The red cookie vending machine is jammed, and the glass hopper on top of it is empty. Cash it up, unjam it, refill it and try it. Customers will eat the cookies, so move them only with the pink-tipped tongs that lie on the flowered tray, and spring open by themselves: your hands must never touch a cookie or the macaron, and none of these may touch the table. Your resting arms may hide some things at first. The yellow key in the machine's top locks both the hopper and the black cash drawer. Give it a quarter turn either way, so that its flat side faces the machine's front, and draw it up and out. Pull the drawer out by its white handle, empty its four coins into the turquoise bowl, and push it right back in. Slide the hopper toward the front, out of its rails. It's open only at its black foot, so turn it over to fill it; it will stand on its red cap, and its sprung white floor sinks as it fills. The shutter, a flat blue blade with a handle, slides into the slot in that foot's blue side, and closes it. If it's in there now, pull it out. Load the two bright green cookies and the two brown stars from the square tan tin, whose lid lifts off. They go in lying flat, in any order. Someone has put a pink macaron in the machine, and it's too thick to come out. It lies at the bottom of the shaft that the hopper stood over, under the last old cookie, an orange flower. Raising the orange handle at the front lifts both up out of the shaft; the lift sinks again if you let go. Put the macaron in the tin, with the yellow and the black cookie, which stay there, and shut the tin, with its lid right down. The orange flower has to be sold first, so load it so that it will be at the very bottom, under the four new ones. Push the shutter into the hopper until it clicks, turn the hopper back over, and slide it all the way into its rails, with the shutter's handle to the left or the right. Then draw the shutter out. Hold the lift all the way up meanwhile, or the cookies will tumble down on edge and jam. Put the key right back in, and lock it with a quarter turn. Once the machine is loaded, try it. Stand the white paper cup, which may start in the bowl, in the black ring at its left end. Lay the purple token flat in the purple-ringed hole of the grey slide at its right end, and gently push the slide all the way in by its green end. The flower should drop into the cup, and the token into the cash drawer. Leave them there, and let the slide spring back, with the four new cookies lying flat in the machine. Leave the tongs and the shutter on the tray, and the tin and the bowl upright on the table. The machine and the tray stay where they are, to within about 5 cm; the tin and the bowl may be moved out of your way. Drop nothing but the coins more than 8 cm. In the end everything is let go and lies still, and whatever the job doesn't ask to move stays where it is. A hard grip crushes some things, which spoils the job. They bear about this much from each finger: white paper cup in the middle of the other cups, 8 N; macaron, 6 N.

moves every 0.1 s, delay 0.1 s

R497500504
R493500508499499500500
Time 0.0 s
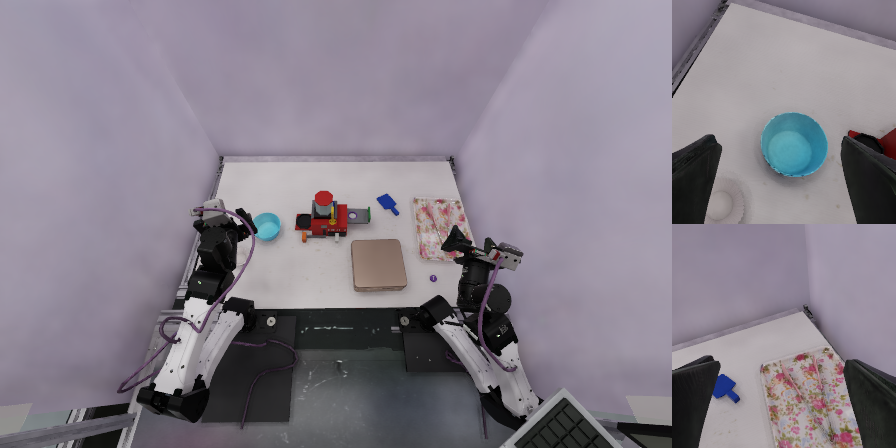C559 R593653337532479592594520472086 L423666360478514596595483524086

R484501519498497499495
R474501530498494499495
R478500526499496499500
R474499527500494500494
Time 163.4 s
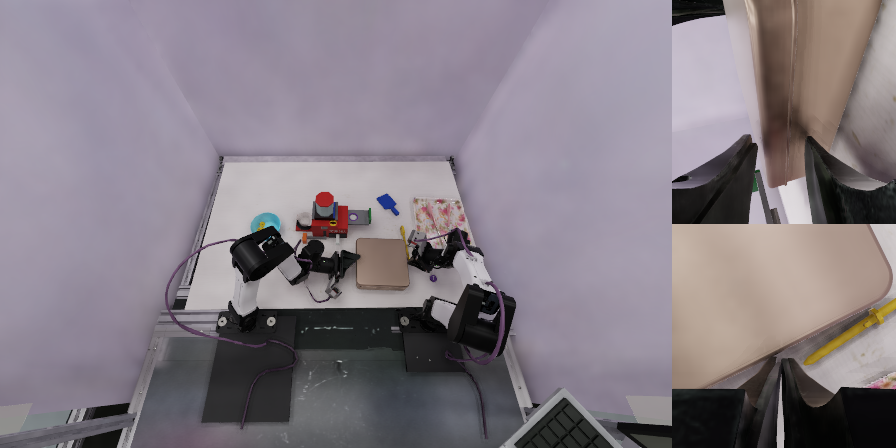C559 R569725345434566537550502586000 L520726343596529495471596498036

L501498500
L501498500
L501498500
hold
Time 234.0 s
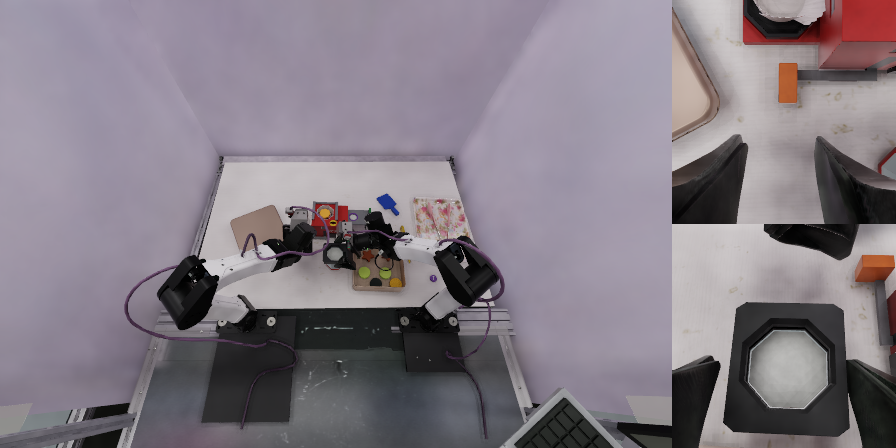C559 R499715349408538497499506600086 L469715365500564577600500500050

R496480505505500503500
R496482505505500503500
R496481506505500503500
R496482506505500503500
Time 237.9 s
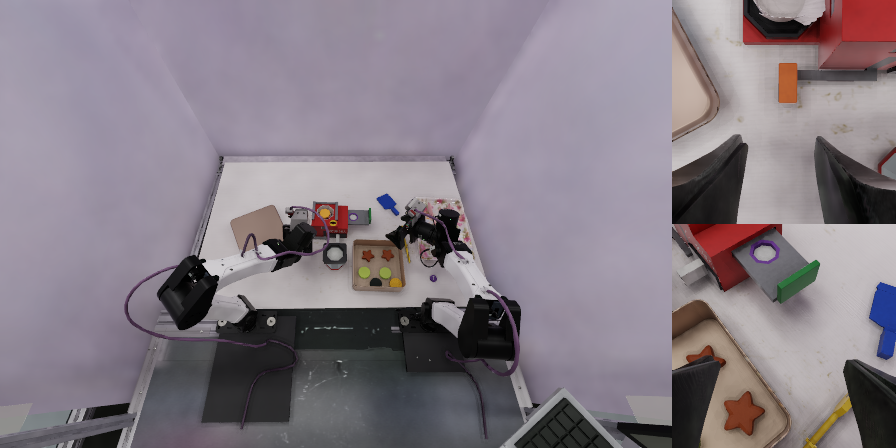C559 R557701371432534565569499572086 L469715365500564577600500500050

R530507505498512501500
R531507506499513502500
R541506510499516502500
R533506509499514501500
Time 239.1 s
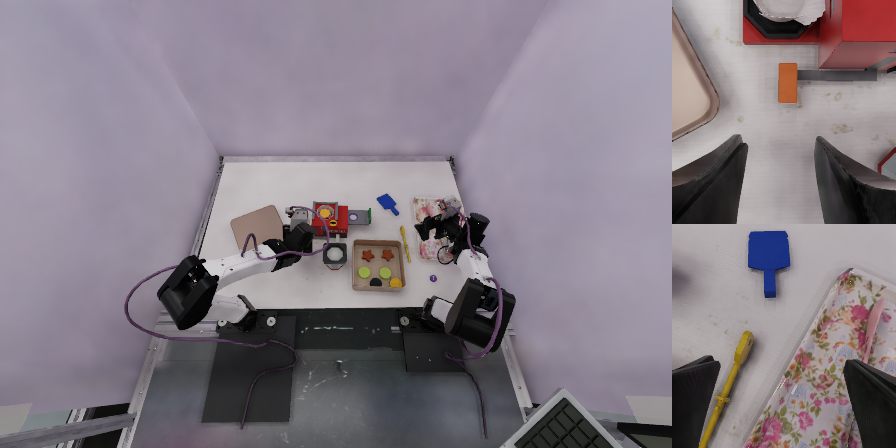C559 R589706378463535586592502538086 L469715365500564577600500500050

R539496517504515499500
R541494519505516499500
R548497520505518499500
R540497517505516499500
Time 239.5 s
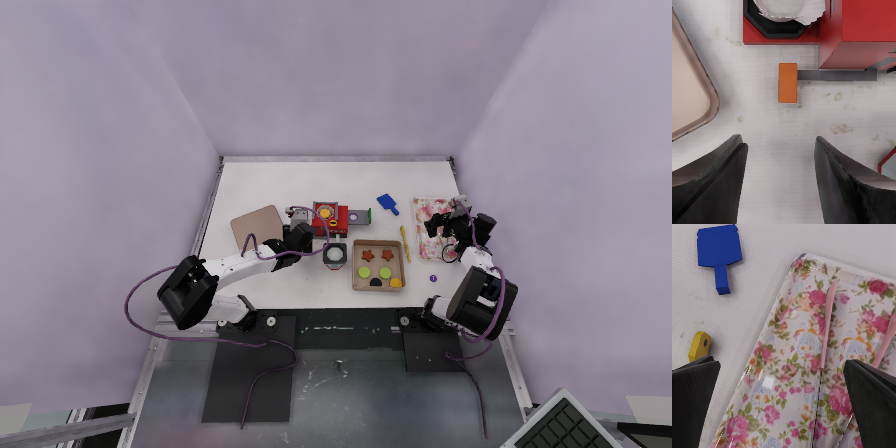C559 R599709381476536590597503525086 L469715365500564577600500500050

R535496516505514499500
R531494515506512498500
R532496514505512499500
R529497512504511499500
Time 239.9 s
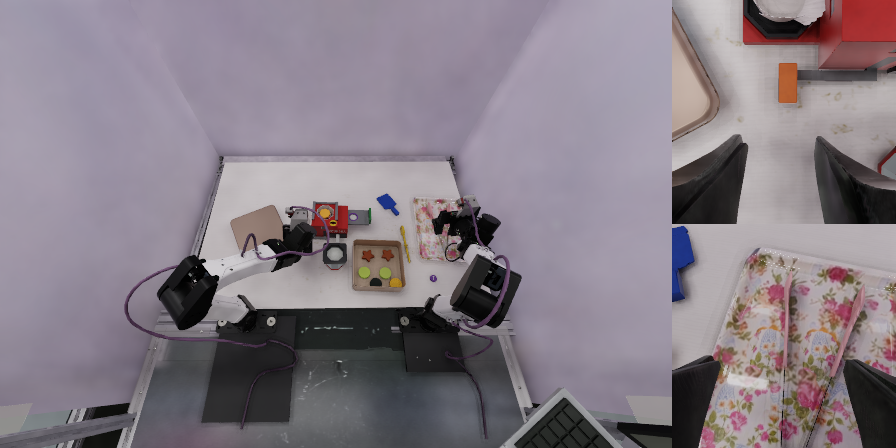C559 R607711384486536592599502514086 L469715365500564577600500500050

R525494511505509499500
R521492511505508499500
R517492510505506499500
R516493509504505499500
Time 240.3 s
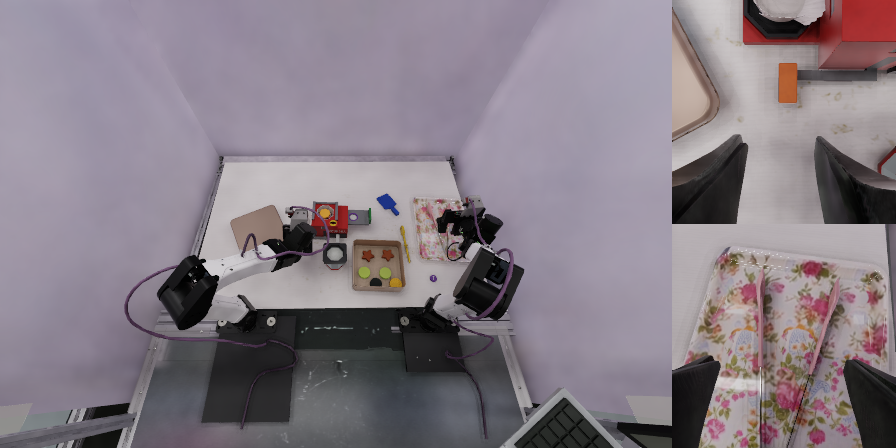C559 R612713385492536593600503508086 L469715365500564577600500500050

R515494508503505499500
R516496507503505499500
R515497507503505500500
R513496506503505500500
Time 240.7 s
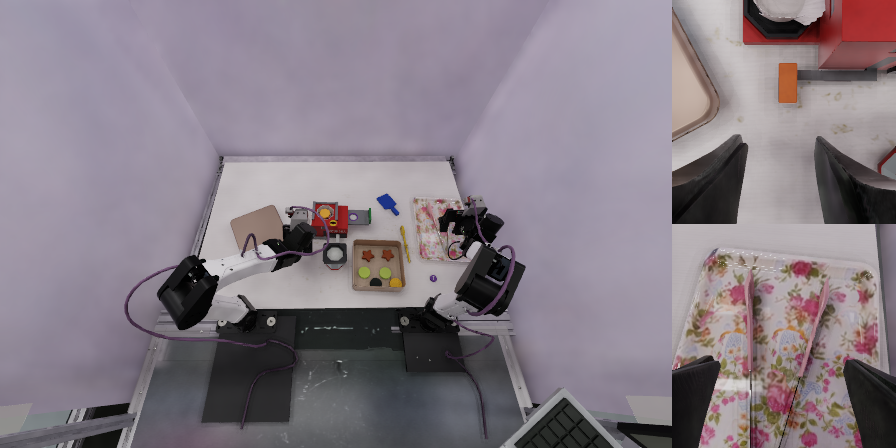C559 R614714386494536593600503506086 L469715365500564577600500500050

R511494506503504499500
R509491506504503499500
R508490506504503499500
R507491506504503499500
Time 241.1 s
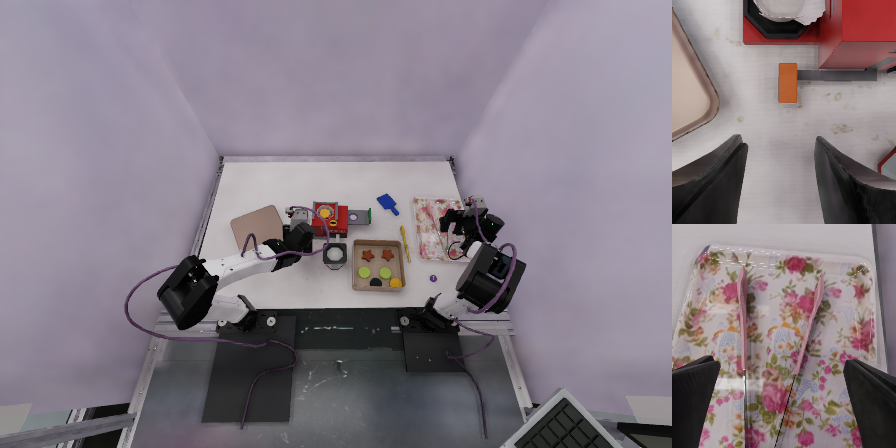C559 R615714386495537593600503504086 L469715365500564577600500500050

R507491505504503499500
R506492505503502499500
R505495504
R503498502
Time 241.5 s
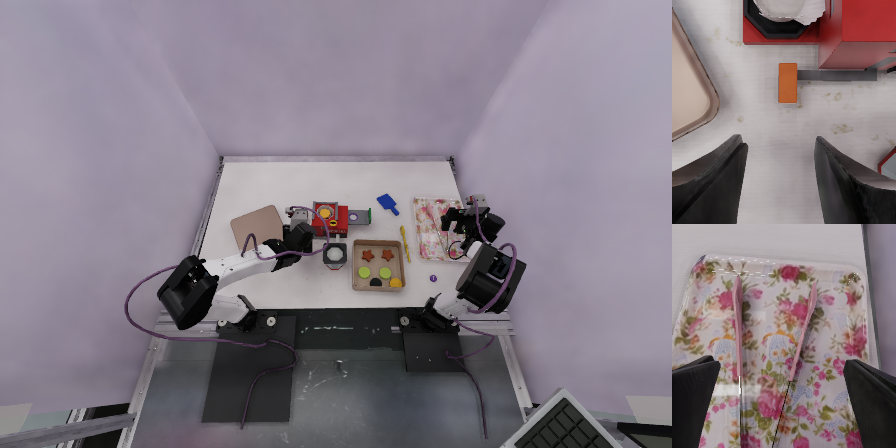C559 R617712387497534594600502502086 L469715365500564577600500500050

hold
R499502499
R499502499
R499502499
R499502499
R499502499
R499501499
R499502499
R499501499
R499502499
R499502502503501499500
R500503506505502498500
R497509509507504498500
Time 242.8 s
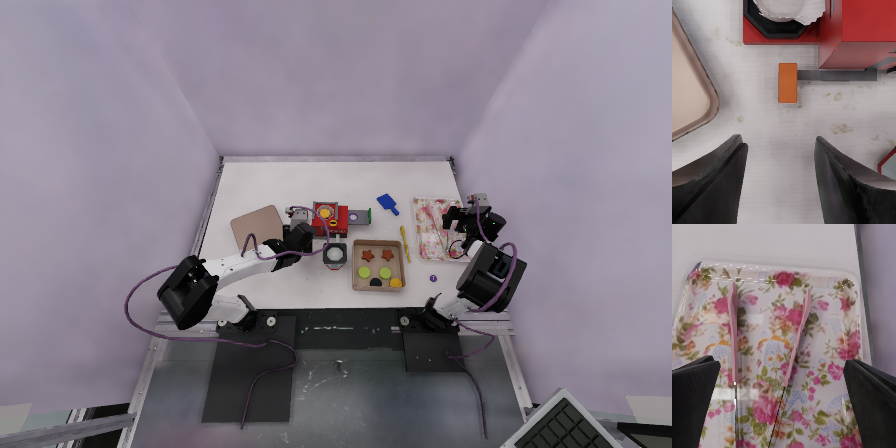C559 R618712388499532595600501501086 L469715365500564577600500500050

R495516509508505499500
R490520510509504499500
R488519512510503499500
R489517512510503498500
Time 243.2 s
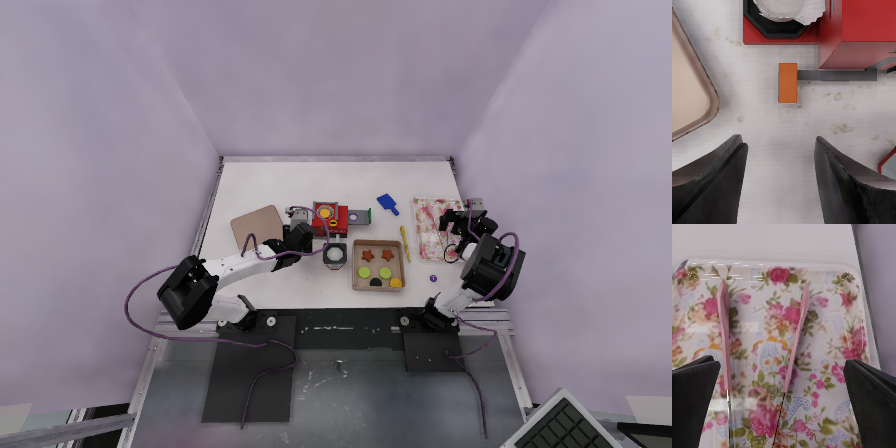C559 R617721390502529596600502497086 L469715365500564577600500500050

R490515511510503498500
R491513508508502498500
R493513505507501498500
R495511503505500498500
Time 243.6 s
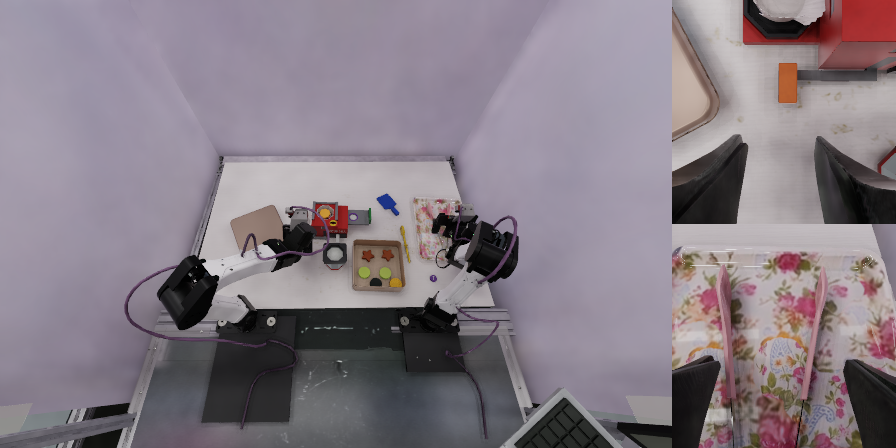C559 R614729392504526596600502495086 L469715365500564577600500500050

R495512502504500499500
R494510500
R493508500
R493503499502499500500
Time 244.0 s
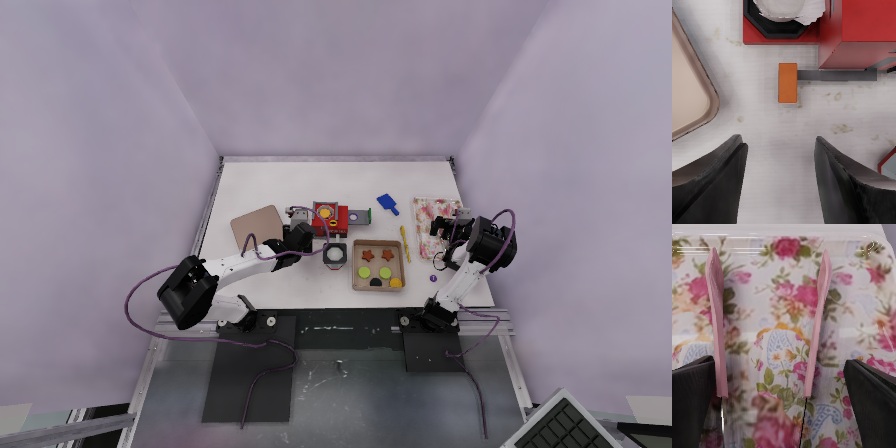C559 R615734393505524597600502495086 L469715365500564577600500500050

R493502498
R492502498500499501488
R492502497500499501488
R492502497500499501491
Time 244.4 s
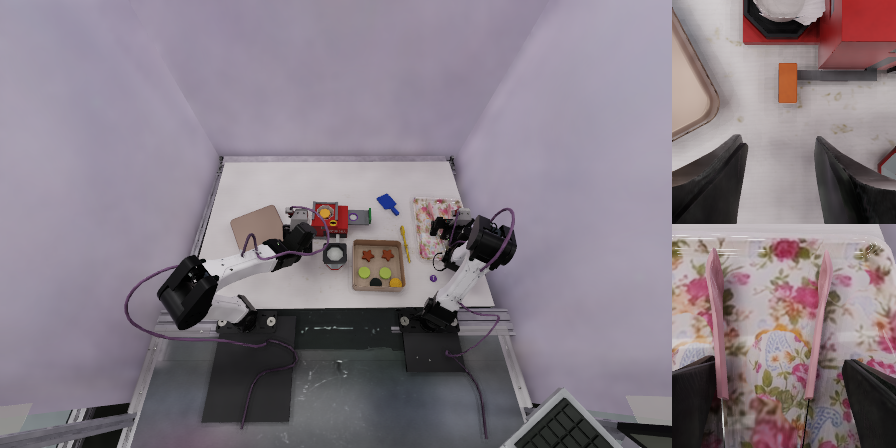C559 R615734393505523597600502494075 L469715365500564577600500500050

R492502497
R493502498
R494502499
R497502499499500500490
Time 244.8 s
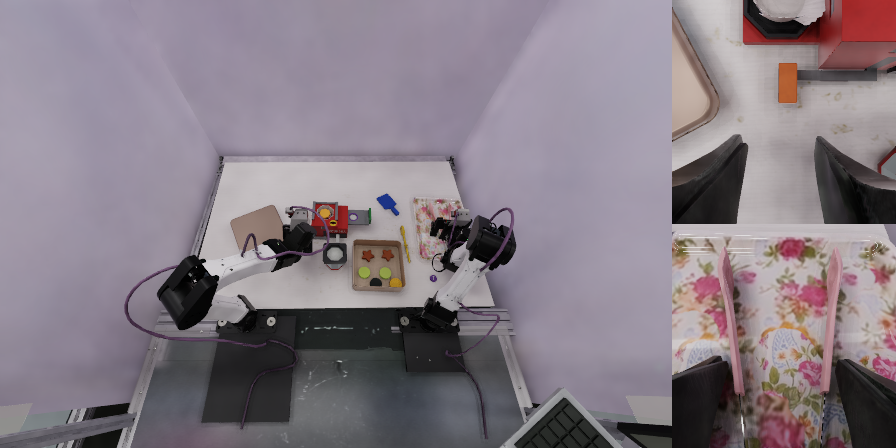C559 R613734393504523597600502495074 L469715365500564577600500500050

R499502499499500500490
R500502499499500500492
R500502499
hold
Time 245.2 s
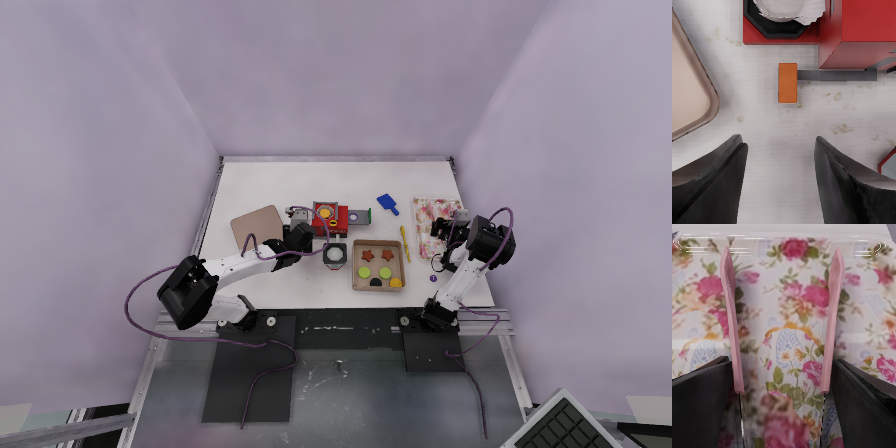C559 R613734393504523597600502495065 L469715365500564577600500500050

hold
R500502500499500500490
R500502499499500500490
R500502500499500500493
hold
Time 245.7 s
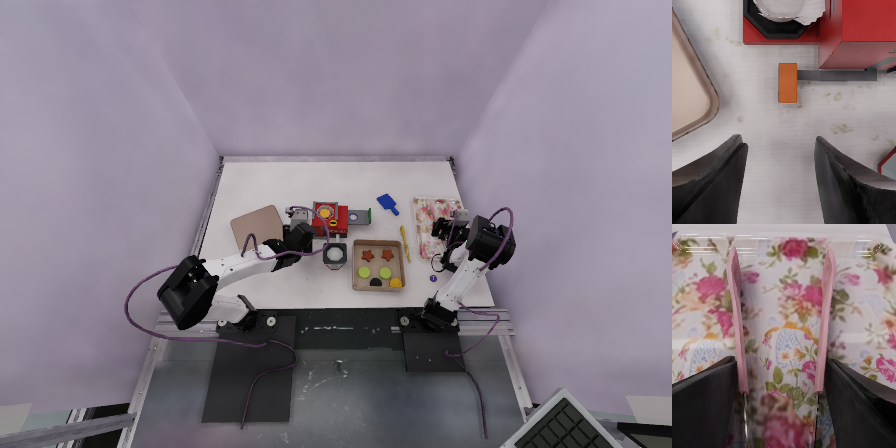C559 R613734393504523597600502495056 L469715365500564577600500500050

hold
hold
R500502499499500500490
R500502499499500500490
R500502500499500500492
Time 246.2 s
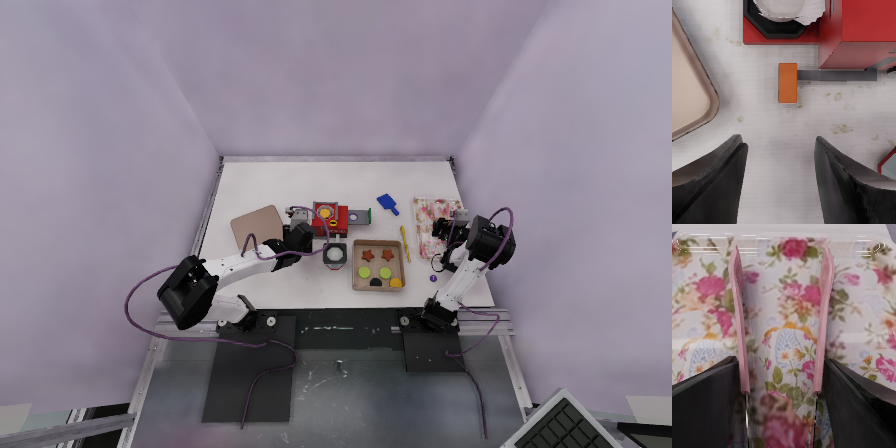C559 R613734392505523597600501495048 L469715365500564577600500500050

R499501500
hold
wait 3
R499495500
R499488500
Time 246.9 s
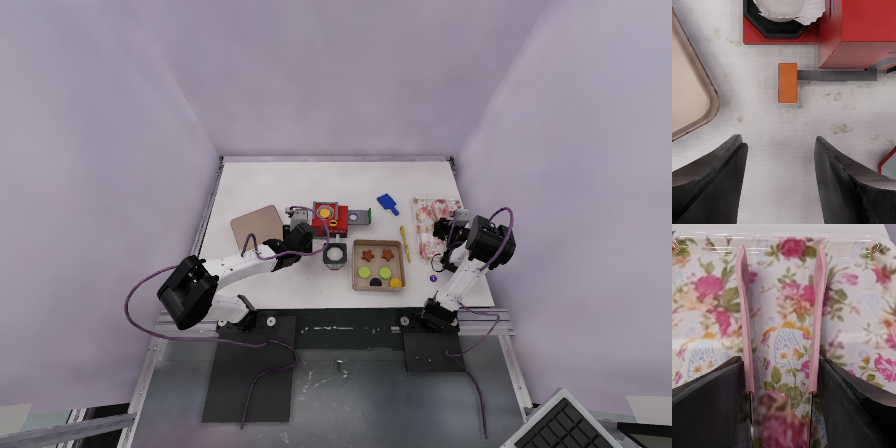C559 R613734392505523597600501495048 L469715365500564577600500500050

R499481499
R500475499500500501500
R501467501
R502462503504500498500
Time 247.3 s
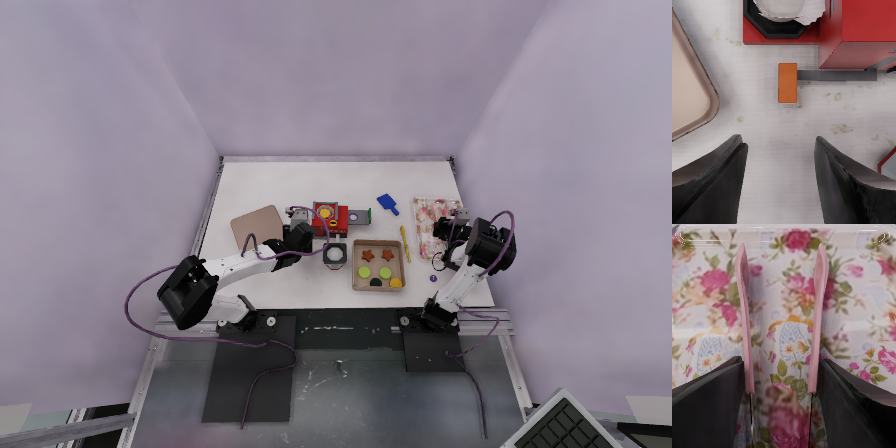C559 R612732391504529596600504495048 L469715365500564577600500500050

R503460505506500498500
R504460506506500497500
R505465508507500497500
R506467510508500496500
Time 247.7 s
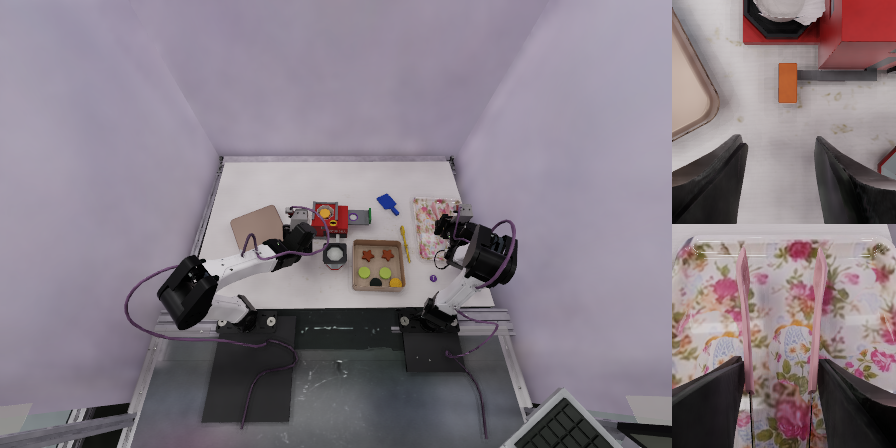C559 R611727389503532595600505495048 L469715365500564577600500500050

R507470512509500496500
R507472512509500496500
R508470513510500495500
R508469513511500495500
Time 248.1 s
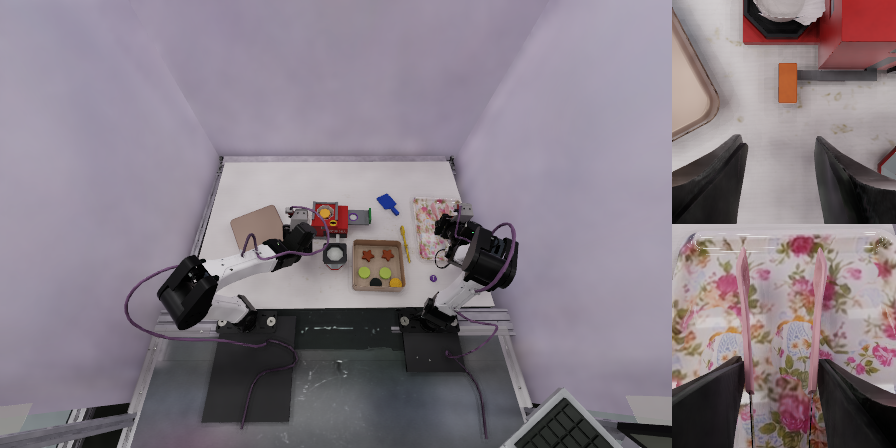C559 R611727389503534594600506495048 L469715365500564577600500500050

R508468514512500494500
R508467514512500494500
R508469513512500495500
R507473511510500495500
